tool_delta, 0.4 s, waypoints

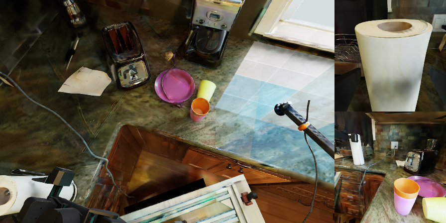R -366 524 -23, -94 18 27, 27 -1 96, 86. Camera 758, 0 92 39, 100 0 0

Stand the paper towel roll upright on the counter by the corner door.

R502500509500500500500
